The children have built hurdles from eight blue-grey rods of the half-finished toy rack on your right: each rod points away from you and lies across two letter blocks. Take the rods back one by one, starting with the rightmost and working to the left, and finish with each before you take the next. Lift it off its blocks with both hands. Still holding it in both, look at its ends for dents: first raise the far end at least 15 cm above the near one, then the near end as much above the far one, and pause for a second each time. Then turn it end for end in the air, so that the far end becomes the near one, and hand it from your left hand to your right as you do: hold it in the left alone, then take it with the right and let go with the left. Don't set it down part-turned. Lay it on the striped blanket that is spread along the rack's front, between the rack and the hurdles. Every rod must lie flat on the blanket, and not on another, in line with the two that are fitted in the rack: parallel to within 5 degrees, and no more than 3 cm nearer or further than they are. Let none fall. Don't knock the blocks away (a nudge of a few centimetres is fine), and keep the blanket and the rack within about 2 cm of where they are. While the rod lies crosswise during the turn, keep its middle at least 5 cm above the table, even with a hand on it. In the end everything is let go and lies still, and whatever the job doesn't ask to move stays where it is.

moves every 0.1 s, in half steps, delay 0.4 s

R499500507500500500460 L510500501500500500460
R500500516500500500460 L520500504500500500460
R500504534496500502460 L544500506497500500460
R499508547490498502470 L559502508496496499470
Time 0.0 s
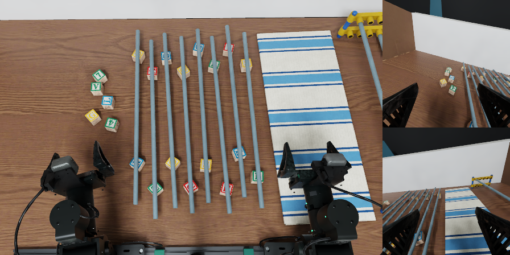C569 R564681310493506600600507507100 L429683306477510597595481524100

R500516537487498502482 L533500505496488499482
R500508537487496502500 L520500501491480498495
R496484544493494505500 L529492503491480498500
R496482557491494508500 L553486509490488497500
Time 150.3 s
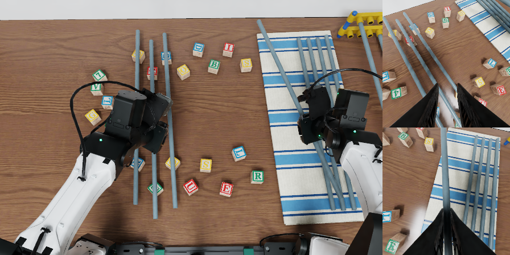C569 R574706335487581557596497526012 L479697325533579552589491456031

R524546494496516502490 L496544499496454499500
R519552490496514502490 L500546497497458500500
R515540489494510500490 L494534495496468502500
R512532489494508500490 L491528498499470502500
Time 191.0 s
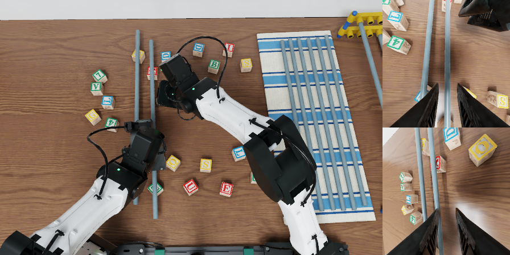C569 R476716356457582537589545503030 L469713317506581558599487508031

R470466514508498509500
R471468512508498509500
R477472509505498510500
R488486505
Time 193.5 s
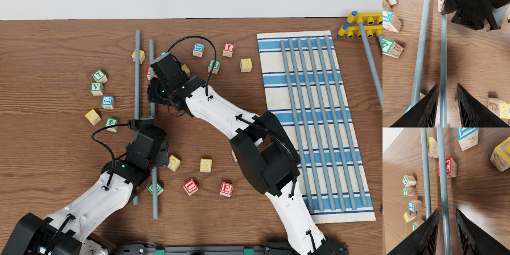C569 R468720361453580538587549505030 L471717320508580559599485507031

R492512501 L488518505496500505500
R494510500 L486518504496500505500
R493508502 L488518505
R496506502 L486516504
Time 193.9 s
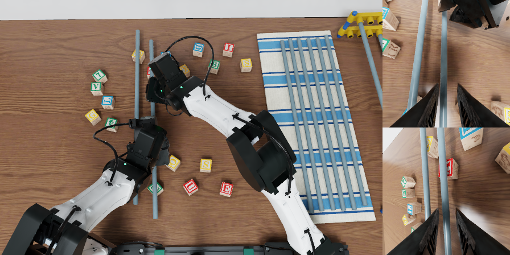C569 R467722362453579539587549505030 L471719322508580559599485507031

R497504500 L486514501495498503500
L486512501
L489512501
L489512501
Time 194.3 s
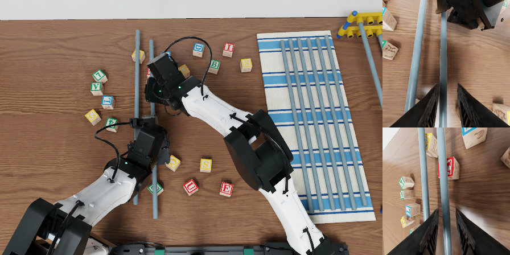C569 R466723363453579539587549505030 L471720322508580559599485507031

R500504497 L492508501
R500504497 L493504502
R500504497
hold
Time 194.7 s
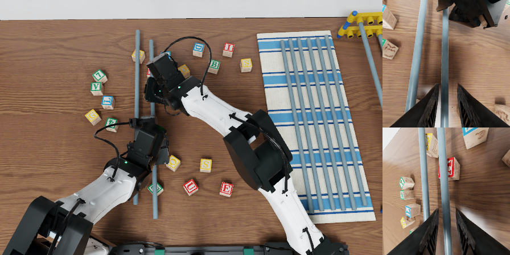C569 R466723363453579539587549505030 L470721322507581558599486508031

hold
hold
hold
R503502500500502497469 L502498501500500500468
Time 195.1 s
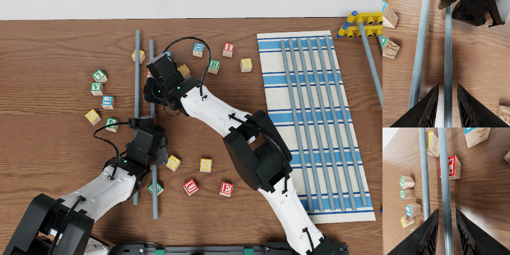C569 R465723362453579538587549505030 L470722322506582558599487508031

R503502500500502497469 L502498501500500500469
R502502501501502498489 L502496501502500501489
R502500501501500498489 L502496501503500500489
R503502500500502497489 L500496503503500500489
hold
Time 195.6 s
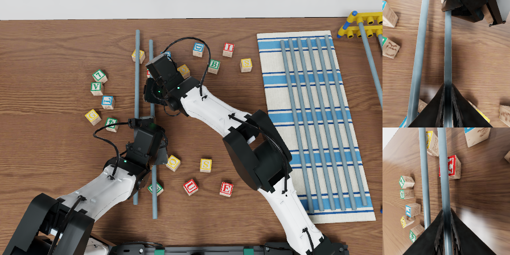C569 R465723362453579538587549505012 L470722322506582557599487508012

hold
R502488501 L502486501
R502476501 L502474501
R509444502506502500490 L507446504507500501490
R519410506511502502490 L515422507511502502490
R541372511524506502490 L531400516526502501490
R561338515537508503490 L550386524540504500490
R554368514530506502490 L544408525534504500490
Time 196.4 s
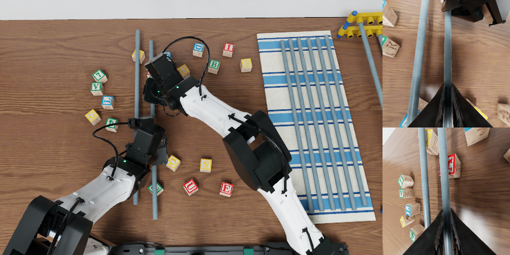C569 R465723361454581537587548505012 L469721321506583556599487508012

R560372509531508503490 L547412522534506500490
R570374504534508503490 L554418517537506500490
R570382502533508502490 L555422516535506499490
R557392501528506501490 L545428515533504499490
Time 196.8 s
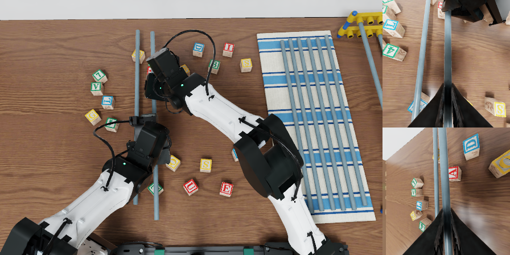C569 R470707362454576546587548509012 L474709322506576564599487505012

R542418497521504503490 L532442512526504501490
R535436496516504503490 L526454506520504501490
R532444493513504503490 L523458507517504501490
R531448495510504503490 L522460505514504502490
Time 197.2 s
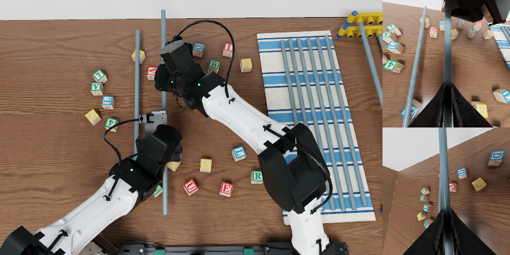C569 R478693363455568558588546513012 L480701324508566574599487501012

R528454495510504503490 L519464506513504500490
R525454495510504503490 L519464506513504500490
R528452495510504503490 L520464507514504502490
R528450495510504503490 L520462507516504500490
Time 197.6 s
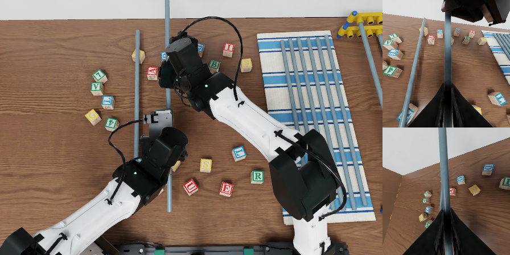C569 R480688363456565562588545515012 L482698324508563577599487499012

R531448495512504505490 L522462508516504500490
R526456494509504505490 L519466506511504502490
R524464494506502505490 L515470505510504501490
R521468494505502504490 L513472506510504501490
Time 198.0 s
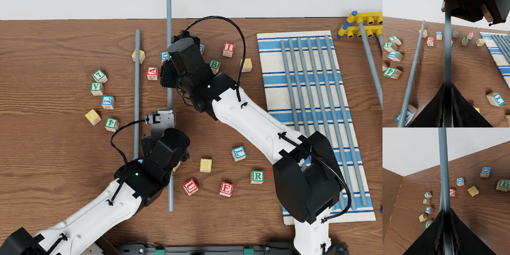C569 R481686363456564564588545516012 L483697325509561579599487499012

R519468493505502504490 L515472505510504501490
R516468493505502504490 L513472503509504502490
R518468494505502504490 L512472505509504502490
R514470493505500504490 L509474505507502501490
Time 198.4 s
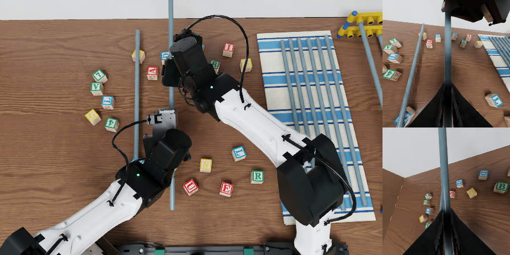C569 R482685364457562565588545516012 L484696325509559580599488498012

R508480494 L505482504506502500490
R500492494 L500490503
R497502495
R495504496
R495504496
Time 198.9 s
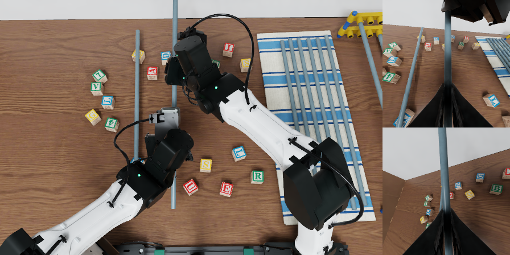C569 R485680364458560568588545515012 L486693325510557582599488495012

R495504496
R495504496
R495504496
R495504496
R495504496
R495504496
R497504497
R497504497
R497504497
R497504497
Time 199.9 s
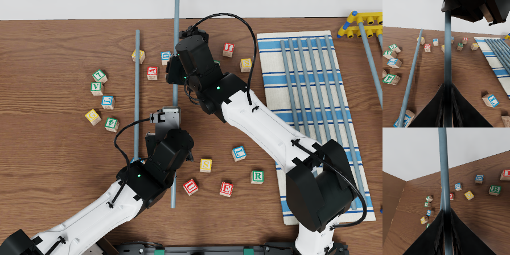C569 R485680364458560568588545515012 L486693325510557582599489495012

R497502497
R497502497
R497502497
hold
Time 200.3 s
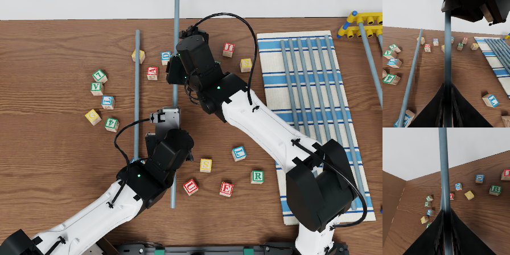C569 R485680363457560567588545516012 L486693325510557582599489495012

R498502499
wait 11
R501504498497502500490 L501498498497500500490
R503506500493502502490 L504496498494500500490
R509514502483504501490 L507490498484502500490
R515518507476508503490 L508484499477504502490
R515518513469508505490 L510476503471506504490
R510524516464508506490 L506476508464506506490
R511534518459510507490 L508480512461506506490
R516538519459510507490 L510484513458508506490
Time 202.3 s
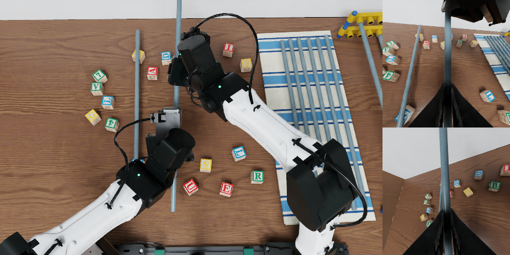C569 R488682362458566563588546510012 L488692323513563576599487493012

R515540516458512506490 L511486515458508506490
R517538514458512506490 L511484518459508505490
R517536514459514507490 L512486520459508505490
R520536514459516507490 L510486522458510506490
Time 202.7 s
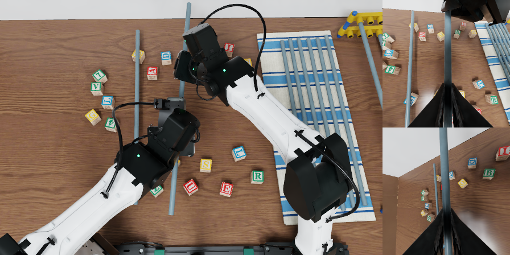C569 R491686362459578548587549496012 L489687321514579559599488492012

R517534514464516506490 L510490525464510506490
R515530516469516505490 L510494525468510504490
R511524518479514503490 L506500524477508502490
R508518518485512503490 L506504521485506503490
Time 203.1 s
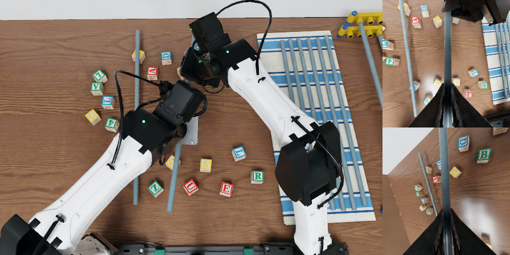C569 R495692360459587528586547480012 L491682321514592536599488492012

R504514520492510501490 L503508518492504501490
R503512518494510500490 L501510517494502500490
R503512518497510500490 L501512514
R501514517497510500490 L501514514
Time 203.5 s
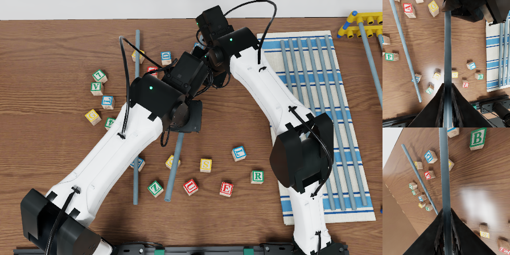C569 R497695359458589517584545471012 L493679322514596523599488491012

R501514517496510499490 L501514514
R500514516496508499490 L500514513
R500510513497508500490 L501512508
R501504508498506499490 L502506504
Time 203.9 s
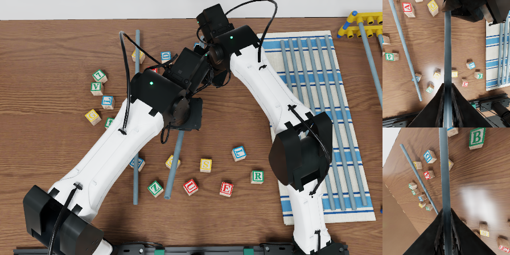C569 R497694359458589517584545470012 L493679322514597522599488490012

R502498507500506500490
R500496506
hold
hold
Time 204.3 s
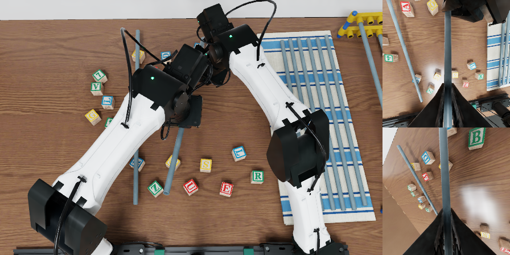C569 R497697361458590516584545469012 L493680324514597520599488490012

hold
hold
R502498501500502500514
R502498501500502500513
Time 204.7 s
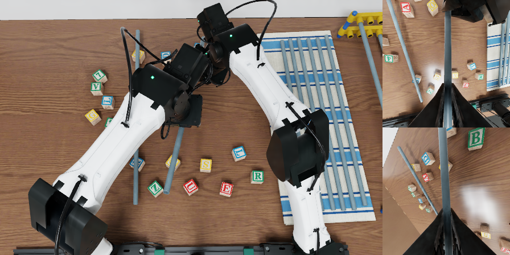C569 R497697361458590516584545468012 L493680324514597520599488490012

R502500501501500498510 L501502496
R503502503507492495500 L495504488496504505490
R503502503507488495500 L495502488497504503490
R506502502507490495500 L495502490
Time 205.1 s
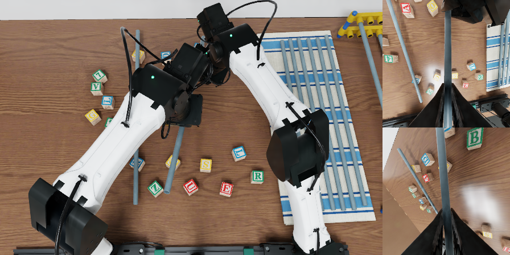C569 R497696361458589516581545462024 L493680326515596522599487491012

R510490501507490495516 L497502492
R514482499507492495516 L497502492
R524460497510488495507 L498502493
R535438496514484496500 L497502495
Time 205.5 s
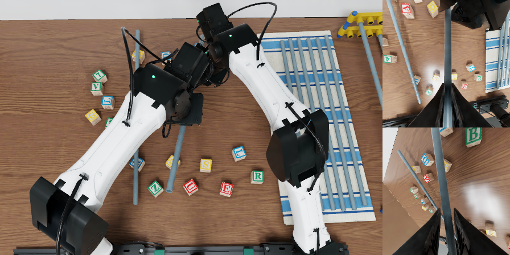C569 R497696361458589516581545462024 L493680325515597521599487492012

R544422495525472495500 L493504496503514503490
R555412494534464495500 L491508498505526504490
R565406492539458494500 L493508502510538503490
R572416483538454490500 L492504509516544500490
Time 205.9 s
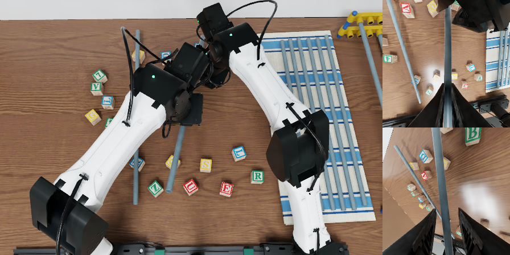C569 R498695358460591512584542467039 L493680325514597521599487491012

R573442476533452489500 L488504511517546499490
R573462473530452486500 L487504510518550497490
R569472472530452486500 L489506509518552497490
R564470471530452489500 L491506511520554496490
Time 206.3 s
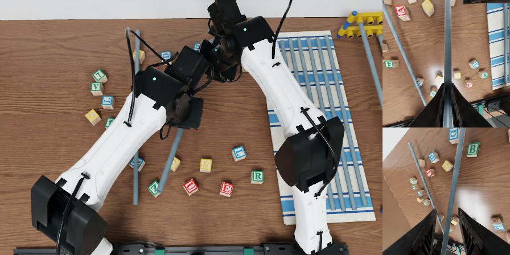C569 R505683358458589519589544489039 L492683325515597521596490476012

R559470471532452490500 L494506513518556494490
R557472473533452492500 L495508515519556493490
R552478473532452493500 L500508516521558491490
R549484471531454492500 L501506514519558490490
